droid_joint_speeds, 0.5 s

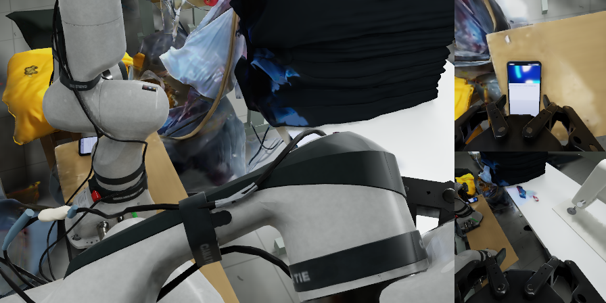R joints 17 -69 -44 -141 -11 96 -65, 278 -370 936, 30 46 -84, 83 -55 0, 89. L joints 68 7 15 -170 -22 176 112, -2 540 515, 0 0 -100, -13 -99 0, 89. Camera -49 -618 1465, 26 70 -67, 94 -35 0

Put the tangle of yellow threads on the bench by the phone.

[0.00, 0.00, 0.00, 0.00, 0.00, 0.00, 0.00, 0.00, -0.33, -0.40, 0.64, -0.04, 1.23, -0.32, -0.91, 0.00]
